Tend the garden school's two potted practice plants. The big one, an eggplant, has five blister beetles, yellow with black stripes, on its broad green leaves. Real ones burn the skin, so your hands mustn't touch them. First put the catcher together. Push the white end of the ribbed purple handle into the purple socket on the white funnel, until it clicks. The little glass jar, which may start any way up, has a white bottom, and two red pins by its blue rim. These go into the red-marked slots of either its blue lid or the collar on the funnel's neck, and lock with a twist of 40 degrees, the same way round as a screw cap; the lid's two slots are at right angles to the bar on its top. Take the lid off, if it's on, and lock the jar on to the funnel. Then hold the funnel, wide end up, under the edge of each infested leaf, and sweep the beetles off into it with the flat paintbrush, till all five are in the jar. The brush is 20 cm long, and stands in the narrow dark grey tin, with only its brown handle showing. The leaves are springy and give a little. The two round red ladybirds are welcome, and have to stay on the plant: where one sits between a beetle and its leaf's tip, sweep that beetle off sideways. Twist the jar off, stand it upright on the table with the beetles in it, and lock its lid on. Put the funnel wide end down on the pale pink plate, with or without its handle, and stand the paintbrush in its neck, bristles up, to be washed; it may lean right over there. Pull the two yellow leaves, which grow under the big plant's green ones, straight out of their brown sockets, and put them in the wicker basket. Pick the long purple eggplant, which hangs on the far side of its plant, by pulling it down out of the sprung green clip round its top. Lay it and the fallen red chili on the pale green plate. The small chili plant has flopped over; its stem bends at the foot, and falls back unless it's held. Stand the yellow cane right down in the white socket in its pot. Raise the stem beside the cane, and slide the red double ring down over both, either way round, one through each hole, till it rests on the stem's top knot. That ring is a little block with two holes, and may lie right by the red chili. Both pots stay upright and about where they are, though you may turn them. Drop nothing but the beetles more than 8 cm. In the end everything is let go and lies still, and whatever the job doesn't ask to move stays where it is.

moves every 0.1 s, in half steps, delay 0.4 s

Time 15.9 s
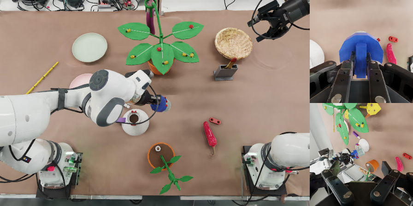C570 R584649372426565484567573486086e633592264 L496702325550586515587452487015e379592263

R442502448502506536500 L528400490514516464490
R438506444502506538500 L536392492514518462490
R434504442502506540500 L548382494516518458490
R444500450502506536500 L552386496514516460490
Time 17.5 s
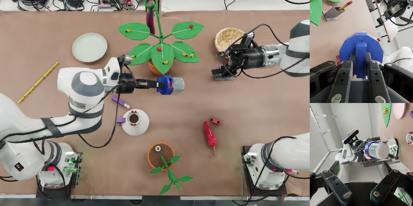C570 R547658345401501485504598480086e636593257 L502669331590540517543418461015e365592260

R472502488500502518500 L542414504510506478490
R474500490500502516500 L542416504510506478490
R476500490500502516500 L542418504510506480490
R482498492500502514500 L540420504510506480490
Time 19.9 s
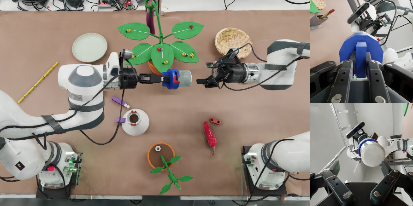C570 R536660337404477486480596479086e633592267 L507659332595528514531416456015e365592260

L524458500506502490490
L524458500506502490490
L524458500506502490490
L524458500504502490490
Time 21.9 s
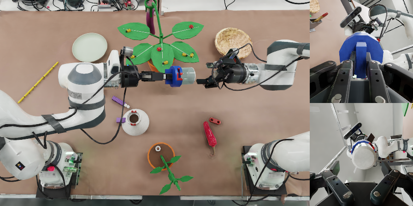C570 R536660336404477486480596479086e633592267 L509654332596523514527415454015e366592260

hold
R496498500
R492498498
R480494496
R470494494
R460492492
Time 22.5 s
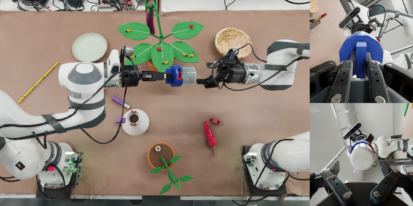C570 R536660336404477486480596479086e633592267 L509653332596523514527416454015e366592260

R458494494
R460494496502498496500
R472496502
R476496506
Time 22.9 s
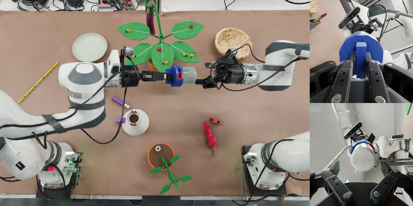C570 R533658336404475486479595478086e633592267 L509653332596523514527416454015e366592260

R478496508
R476498508
R474498506
R478500506
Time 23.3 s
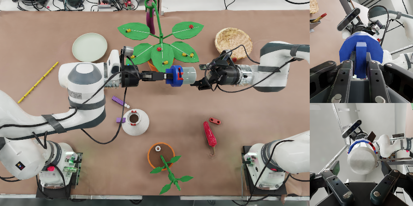C570 R528657333404475484479595479086e632592267 L509653332596523514527416454015e366592260

R480500508
R482500508
R486500510
R488502510
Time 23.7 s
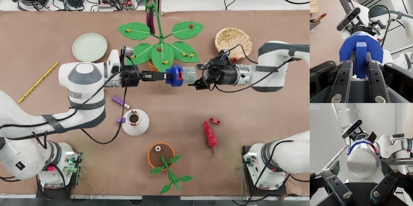C570 R526657333404475485478595479086e632592267 L509653332596523514527416454015e366592260

R490502510
R492502512
R492502512
R492502512
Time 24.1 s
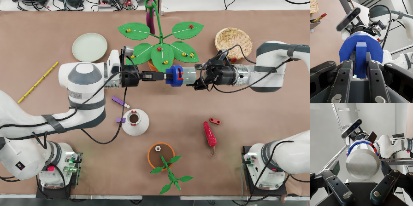C570 R524656333404475484479595479086e631592266 L509653332596523514527416454015e366592260

R492502510500500496460
R492502510500500496460
R494502508500500496460
R494502508500500496460
R494500506500498498460
R494500506500498498460
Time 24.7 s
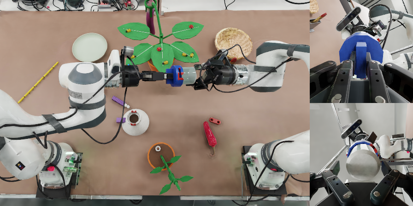C570 R524656333404475484479596479078e631592266 L510653332596523514527416454015e366592260

R494500506500498498460
R494500506
R494500506
R496500506
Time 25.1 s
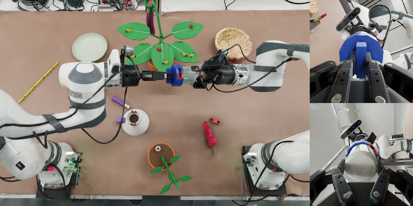C570 R524656333404476485479596480065e631592267 L510653333596523514527415454015e366592260

R496500506
R496502504 L500502496
L502502494
L502502494
L502502494
L502502494
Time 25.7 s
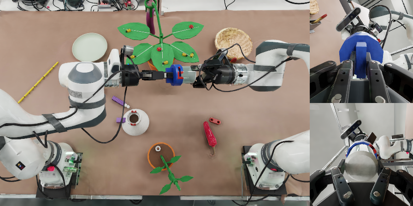C570 R524656334404476485479596480065e631592267 L509653333596523515527415454015e366592260

L502502494
L502502494
L502502494
L506504494
L510504494
L512506494
L516506496
L516506494
L516506494
L516504494496500500490
L516504494492500500490
L516504494480498498490
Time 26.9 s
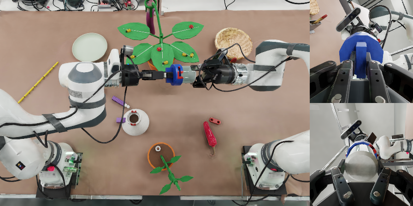C570 R523657334404476485479596480065e631592267 L509653333596523515527416454015e366592260

L514504494468496496490
L514504494458492494490
L512502494452492492490
R496498498 L508500492450492492490
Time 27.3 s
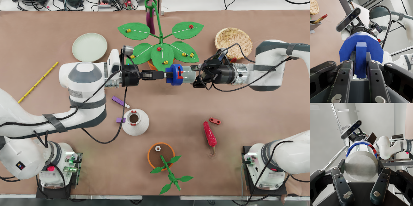C570 R524657334404476485479596479065e631592267 L509653333596522515527415455015e366592260

R496498496 L504500490450492492490
R498498496 L496498488452492492490
R498500494 L490498488456494492490
R498500494 L488500486466496494490
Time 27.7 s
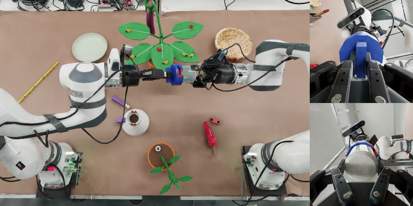C570 R524657334404476485479596479065e631592267 L509654334596523515526408471015e366592260

R498502494 L484498484468496494490
R500502494 L480498482468496494490
R500502494 L480498482468496494490
R500502494 L480498484470496494490
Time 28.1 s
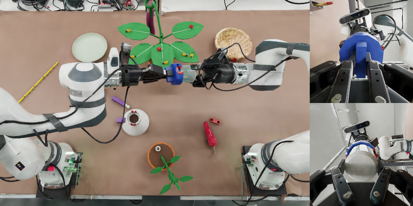C570 R523656335404476485479596480065e631592267 L509653334596522515524403491015e366592261

R500500496 L480496484474496496490
R502500496 L480496484474496496490
R502500496 L480496484474496496490
R502500496 L480496484476496496490
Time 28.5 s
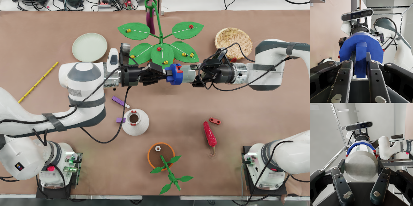C570 R523656335404476485480596480065e631592268 L509653334596522515522403504015e365592261

R502502494 L478496484476496496490
R502502494 L478496484476496496490
R502502494 L478496484474496494490
R502502496 L478496484474496494490
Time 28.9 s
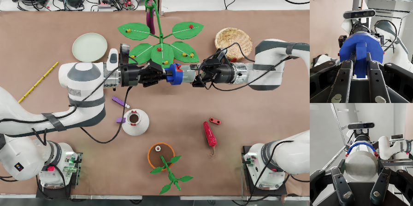C570 R523656335404476485480596480065e631592268 L509653334596522515520403515015e365592261

R502500496 L478496484476496494490
R504500496 L478496484476496494490
R504500496 L478494484476496496490
R504500496 L478494484478496496490
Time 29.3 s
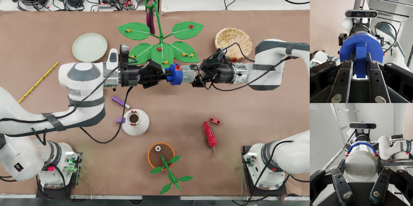C570 R523656335404476485480596480065e631592268 L509653334596522515518405524015e365592262

R504498498 L478494484482498496490
R504498498 L478494484484498496490
R504498498 L478494484486498496490
R504498498 L478494484486498496490
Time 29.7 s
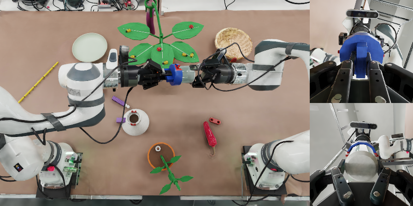C570 R523657334404476485480595478065e631592268 L509654334596522515517406530015e365592262

R504498498 L478494484488498496490
R504498498 L478492484490500496490
R504498498 L476492484494500498490
R504498498 L476492484498500498490
R504498498 L476492484502502500490
R504500498 L474492484506502500490
R504500498 L474494484506502500490
R504500498 L474494484
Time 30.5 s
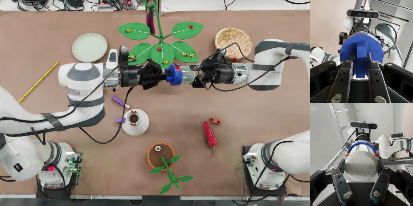C570 R523657334404477484480595478065e631592268 L508653334596522514517407531016e364592262

R504500498 L474494484
R504500498 L474494484
R504500498 L474494486
R504500500 L476494486
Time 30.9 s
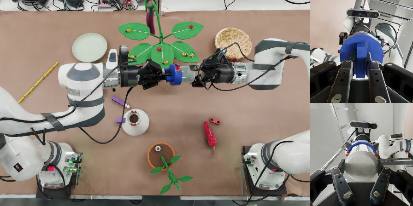C570 R523657334404477484480596480065e631592268 L508653334596522514517406529016e364592262

R504500500 L478492488
R504500502 L484492490
R504500502 L488494492
R504500502 L490494492
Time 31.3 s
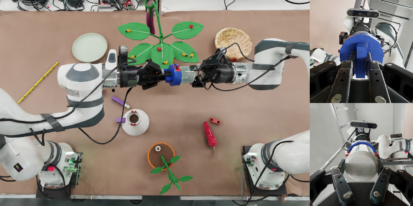C570 R523657334404477483480596481065e631592268 L508653333596522514517406528016e364592261

R504500502 L492494494
R504500502 L492494494
R504500502 L492494494
R504498502 L492494494
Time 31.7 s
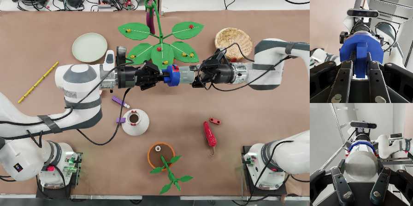C570 R523657334404477483481596481065e631592268 L506653332596522515517405527015e362592260

R504498502 L492494494
R504498502 L494494494
R504498502 L496494494
R504498502 L498494494
L500496494
L502496494
L502496494
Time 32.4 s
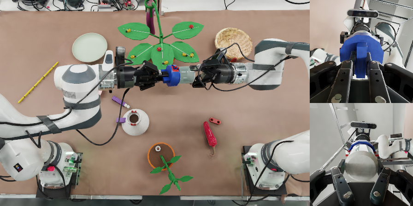C570 R523657334404477483481596481065e631592268 L505653332596522515517405527015e362593260

L502496494
L502496494
L502496496
L502496496
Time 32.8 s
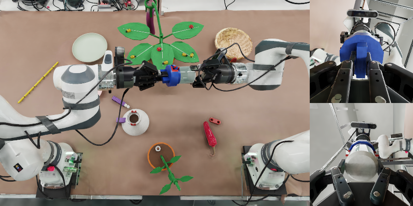C570 R523657334404477483480596480065e631592268 L505653332596522515517405527015e361593259

L502498496
L502498496
L502498496
R502500502 L498496496
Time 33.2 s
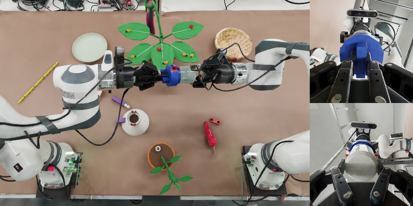C570 R523657334404477483480596479065e631592268 L505653332597522515517405528015e361593259

R506500502 L494496494
R514502504502500498490 L486498492502502502490
R520504506 L480500488502504504490
R528508506508496492490 L478518484502504512490
R534512500516488488490 L476536484500504518490
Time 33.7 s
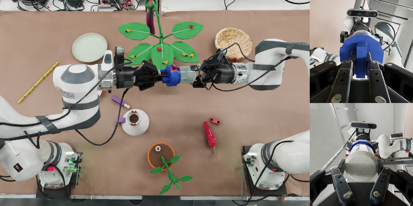C570 R523657334404477483480596479065e631592268 L505653332597522515517406528015e361593259

R532510498524482484490 L486566486502504528490
R528506502530478482490 L496588486502504536490
R516500502526480484490 L502578492502502532490
R510502502528478484490 L514588494502502534490
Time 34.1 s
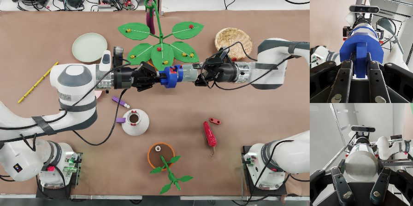C570 R526657336404477485480596480065e631592268 L504652330597523513519406527015e359593258

R510506500530476482490 L524600496502504538490
R508510500530476482490 L530604500500504538490
R510512506532476480490 L536612502500504542490
R510516508534476480490 L542614504502504542490
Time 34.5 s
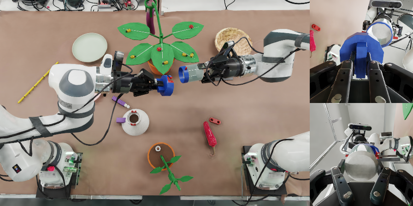C570 R532659337404488476490599490065e632592268 L501661326593536509533409525015e358593258

R510518508532478480490 L544602506502502538490
R510518510532478480490 L548602506502504538490
R512520512534476480490 L548606504502504540490
R510520510532476482490 L546598506502504536490
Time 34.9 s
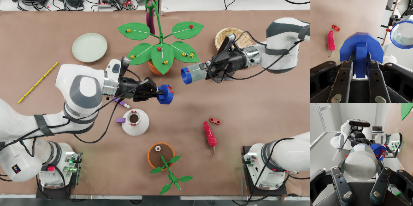C570 R534659337406500466500600502065e632592268 L501673322585552505550416523015e362593260

R510520512534474482490 L548602506502502534490
R510522512534474480490 L548606506502504536490
R510524512532476482490 L546598510500504532490
R510524514534474482490 L548600510500504532490
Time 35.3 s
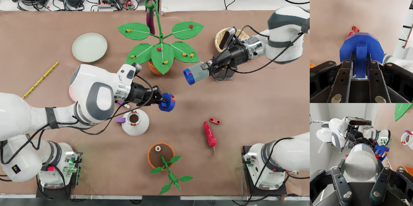C570 R537660339410515460509598515065e632592268 L503685319573568503566428519015e370592265

R510524514534472482490 L548604510500504534490
R508524512532474482490 L548596510498504530490
R508524514532472482490 L550600504496504530490
R510524516534472480490 L552602500496506532490
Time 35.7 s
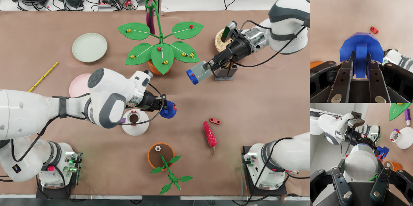C570 R540661340416529455517594529065e632592268 L506698316559581501580442515015e378592270

R510524514532472482490 L550596500494506530490
R510522516532472482490 L552598500494506532490
R512522516532470482490 L554604498494508534490
R510522514530472484490 L552598496494508530490
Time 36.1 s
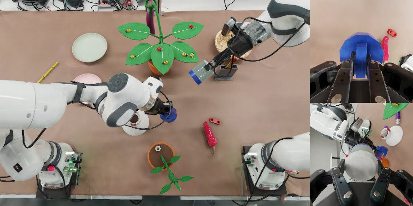C570 R542662341422542453522588541065e632592267 L508709314546589502588454512015e386593276

R508520514528474484490 L556604492494508532490
R508520512526474486490 L554612490496508532490
R506518510522478488490 L550602494496506530490
R504516508518480492490 L550604494496506526490
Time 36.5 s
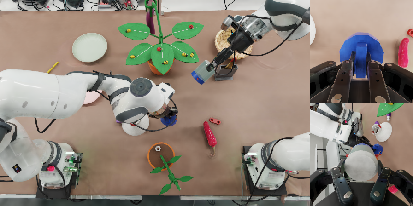C570 R545664343433557453527578557065e631592267 L510722312526596502596473509015e396598285

R502516506514482494490 L548600496496506524490
R502514504512482494490 L542592500496504520490
R500514504510484496490 L538584502496504514490
R496512502508486498490 L534576504496502508490
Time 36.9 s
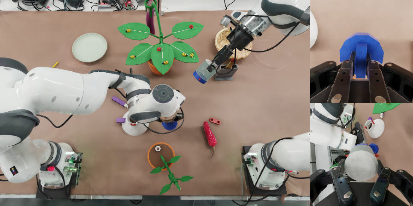C570 R547665344439566455528571565065e630592267 L512732310512599501599488506015e406603290

R496512502506486498490 L528568504496502506490
R496512502506488498490 L524556504496500504490
R496512502506488498490 L522550504
R496512502506488498490 L520548504
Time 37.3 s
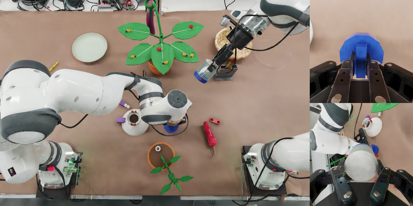C570 R547665345442569456528567568065e630592267 L515743309501600501600499503015e416611293

R496512502506488498490 L520548504
R496512502506488498490 L520546504
R494512502504488500490 L522548502
R494510504502492500490 L524548502
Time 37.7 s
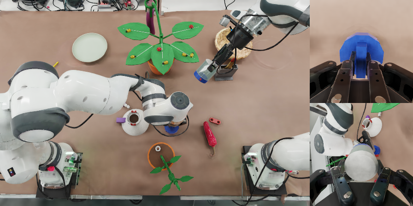C570 R547665345442569456528567569065e630592267 L516747309499600501600501503015e420614294

R496508506 L524546502
R498508508 L526544504
R498506508 L526540504
R498506508 L526536504
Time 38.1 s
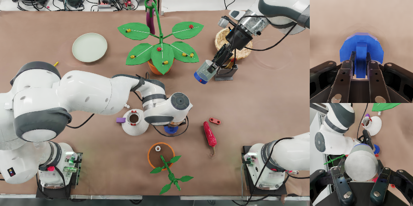C570 R547666344445571456526565571065e630592267 L515749309498600501600502503015e420614295

R498506508 L526534504
R498506506 L524534502
R498506506 L520534502
R498504506 L514530500
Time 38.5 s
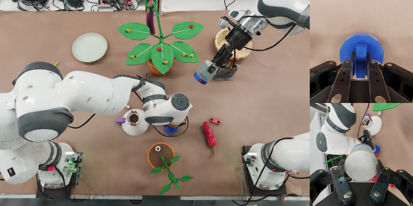C570 R547666344445571456525565572065e630592267 L515751309498600500600502503015e421615295

R498502504 L508524500
L504518500
L502514500
L502514498
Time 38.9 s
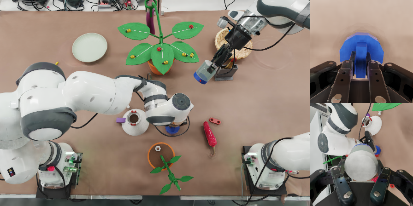C570 R547667344445571455525565572065e630592268 L518752309499600500600501503015e423617296

L502514498
L502514498
L500514498
L500514498
L500514498
L502512498
